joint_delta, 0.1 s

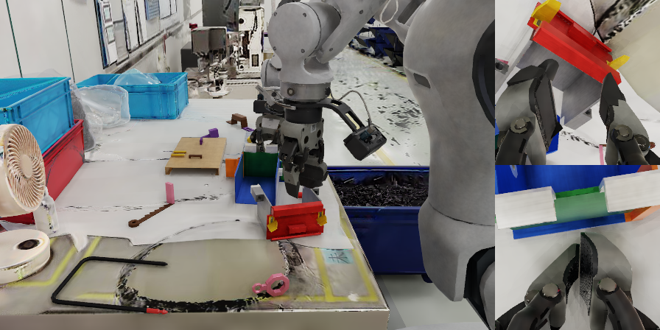R joints 46 -41 -68 -113 -8 -18 1, 392 -137 29, 22 67 -71, 95 -31 0, 0. L joints -71 -90 72 -113 113 10 38, 349 150 101, 0 1 -100, 62 79 0, 28. Camera 447 791 400, -2 -93 -38, -100 2 0

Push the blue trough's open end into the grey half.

R500499500500500500500500 L504509497505298331509501
